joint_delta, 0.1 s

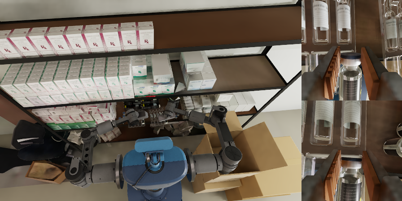R joints -10 85 -67 60 77 56, 461 -142 45, 37 -4 -93, 15 -98 10, 20. L joints 6 87 -73 -72 69 -76, 463 57 75, 30 -24 -92, 3 -96 26, 19. Camera -175 25 1278, 56 -4 -83, -9 -100 -1

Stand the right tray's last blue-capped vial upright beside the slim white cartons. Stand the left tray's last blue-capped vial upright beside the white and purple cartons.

R502485486508491504495 L500500500500500500496
